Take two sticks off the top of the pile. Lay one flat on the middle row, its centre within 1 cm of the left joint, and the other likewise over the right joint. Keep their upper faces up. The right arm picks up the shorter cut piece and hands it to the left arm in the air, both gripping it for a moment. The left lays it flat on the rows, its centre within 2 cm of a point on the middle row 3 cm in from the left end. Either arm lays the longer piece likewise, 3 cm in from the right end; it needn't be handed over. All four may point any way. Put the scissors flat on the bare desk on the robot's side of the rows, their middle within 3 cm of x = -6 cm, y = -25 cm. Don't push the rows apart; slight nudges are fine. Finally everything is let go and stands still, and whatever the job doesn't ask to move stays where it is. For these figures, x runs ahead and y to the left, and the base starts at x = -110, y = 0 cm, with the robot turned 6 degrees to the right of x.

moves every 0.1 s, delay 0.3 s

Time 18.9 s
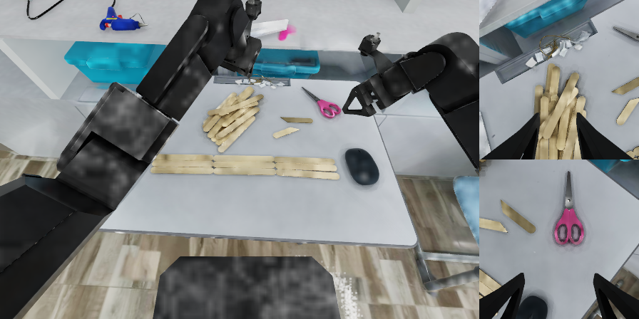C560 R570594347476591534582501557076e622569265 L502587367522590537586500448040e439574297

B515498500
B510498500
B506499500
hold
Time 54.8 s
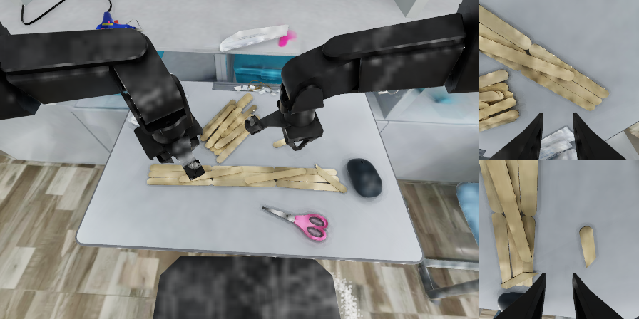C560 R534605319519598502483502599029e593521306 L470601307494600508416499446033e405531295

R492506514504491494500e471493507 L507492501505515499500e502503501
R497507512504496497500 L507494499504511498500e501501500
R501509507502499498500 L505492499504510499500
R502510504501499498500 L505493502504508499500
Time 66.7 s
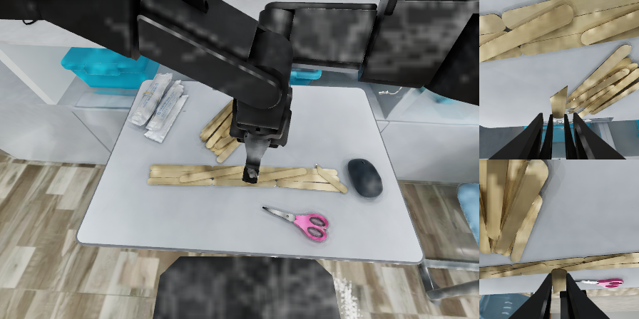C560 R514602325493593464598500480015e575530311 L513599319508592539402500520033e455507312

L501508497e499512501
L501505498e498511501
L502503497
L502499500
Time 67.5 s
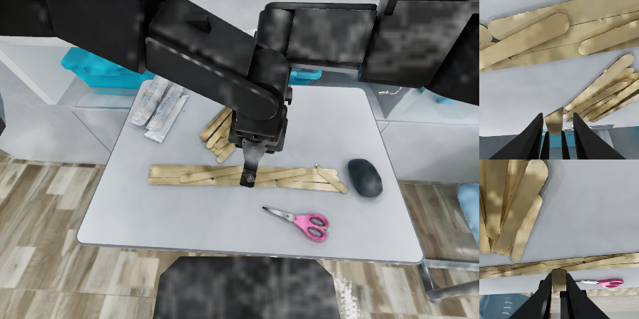C560 R514602325493593464598500480015e575530311 L512603319506592538402498520033e455511312

L500500500500500500495
L500500499500500500495
L500500499500500500495
L500500499500500500505
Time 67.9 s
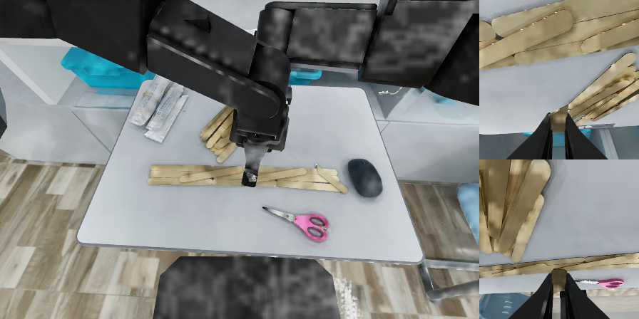C560 R514601325492593464598500480015e575530311 L513603319507592538402499520015e455512312

hold
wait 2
R500500500500500500517
R500500500500500500517
R500500500501500500512
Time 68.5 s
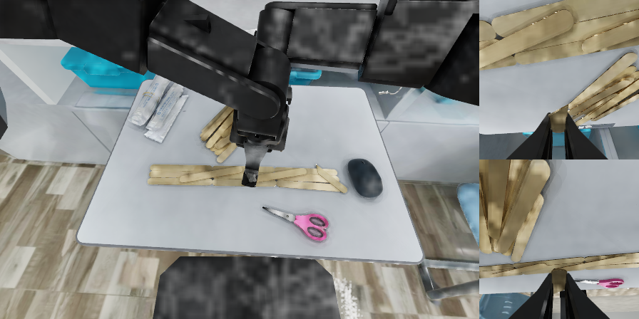C560 R514601325492593464598500480015e575530311 L513603319507592538402499520015e455512312

hold
hold
hold
hold
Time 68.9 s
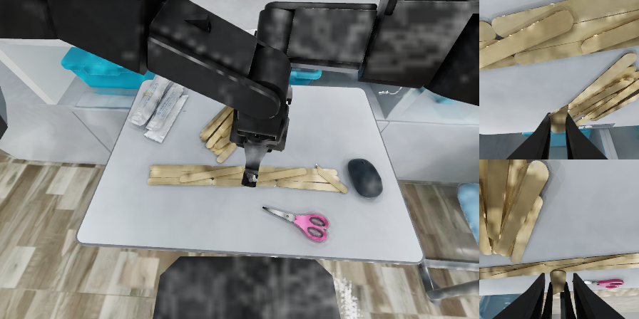C560 R514602325493593465598500480031e575530311 L513603319507592538402499520015e455512312

R503493508
R505486515
R515482526 L486501496500496500500
R521480533503501499500 L471502493500492500500
R527483534502502498500 L461504490499491500500
R522490523502503497500 L474502493499494500500
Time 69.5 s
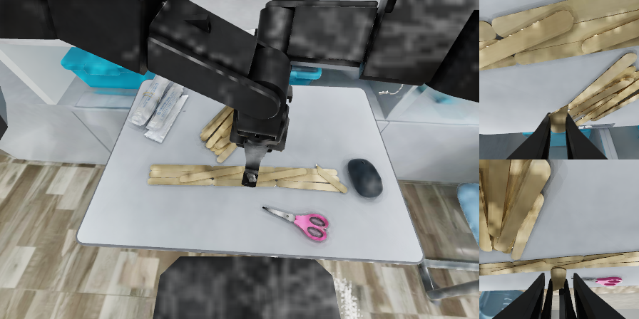C560 R514600326492592463598501481031e575528311 L512603318506592539402499519016e453512312

R512495514503503498500 L478501492499495499500
R505497506 L472500491500493499500e476499495
R504497505 L461503489499491500500e467500493
R504497504 L472502494500495501500
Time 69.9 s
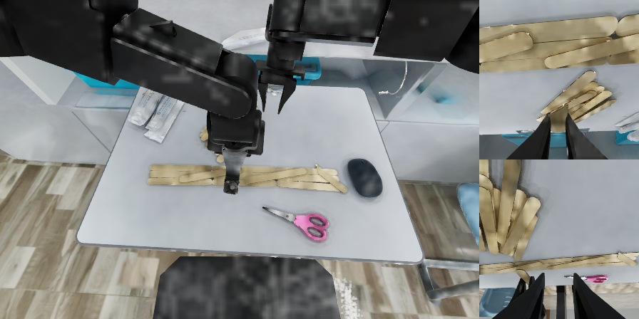C560 R520595334492592463598501481031e576521311 L501604316502592539400499508016e443516311

R504497504 L473503492499495501500
R503497504 L467504490500492501500
R503497504 L456506487499490502500
R502497503 L469506490498494502500
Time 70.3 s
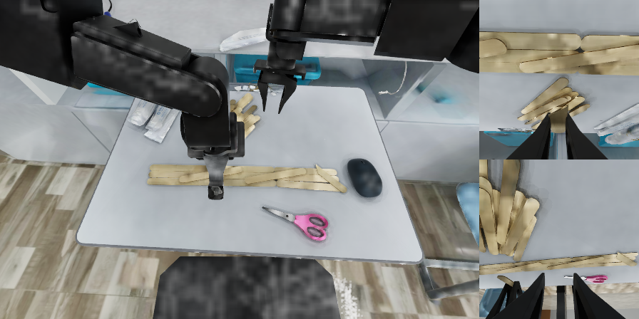C560 R520595334492592463598501480031e576521311 L492603313500592539400501498016e434516309

L473504490498495501500
L469503489499493501500e469509486
L457505486499490502500e459511480
L474506489498493500500
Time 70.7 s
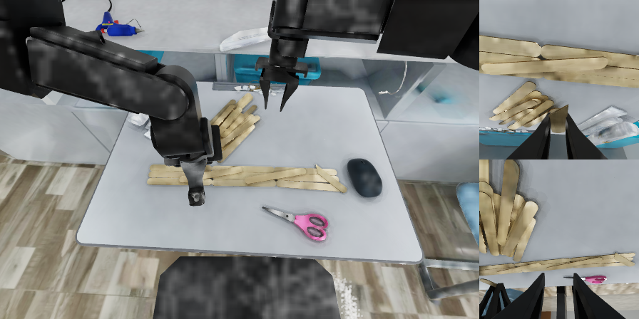C560 R521594335492593464598501480031e577521311 L480604311496592539401501487016e423517305

L479502491499495499500
L476501492501494499500
L468503491500492500500
L474504491499494500500
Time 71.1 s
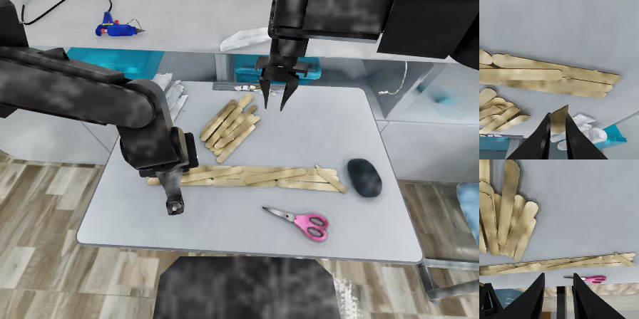C560 R521594336492593464598501480031e577520311 L467606306490592537403499476016e412520300

L487509495
L493513496
L494515495499499501500e495516496
L493512497e495514495
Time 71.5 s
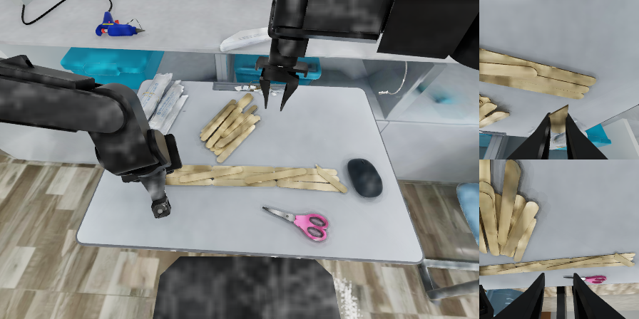C560 R521594336492593464598501480031e577520311 L459606305488592538405501469016e404521295

L493511499
L495505503
L496506502
L497508502
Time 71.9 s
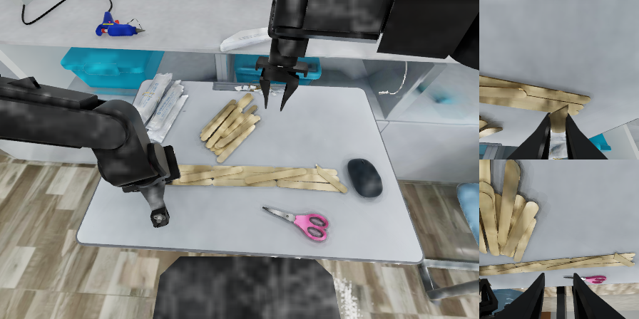C560 R521594336492593464598500480031e577520311 L458612302488593536405500469016e403526293

L496507502
L497504502
L497503502
L497503501
